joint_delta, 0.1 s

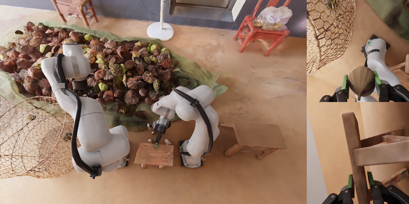R joints 44 17 -3 -155 61 86 -82, -16 -4 166, -94 33 -1, 1 -1 -100, 32. L joints 28 -39 -7 -123 13 64 -7, 192 441 495, -43 12 -89, 50 -79 -35, 52. Camera -195 33 1257, 46 -2 -89, 0 -100 2

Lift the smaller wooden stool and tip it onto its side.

R500500500500500500500468 L566572564576523488479460
